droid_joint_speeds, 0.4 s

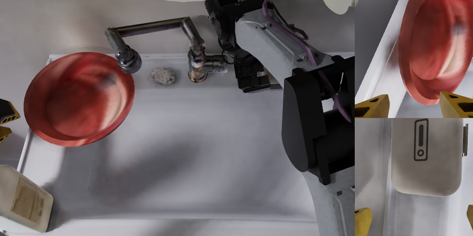R joints 21 137 117 -58 29 104, 504 -124 59, 35 -39 -85, -94 -13 -32, 94. L joints 46 117 86 -63 41 11, 331 419 78, 43 -50 -75, 43 -61 66, 46. Camera 5 2 705, 48 8 -88, 4 -100 -6

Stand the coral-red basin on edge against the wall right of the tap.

[0.00, -0.02, -0.03, 0.02, -0.01, -0.01, 0.00, 0.00, 0.04, -0.04, 0.07, 0.05, -0.06, 0.52]
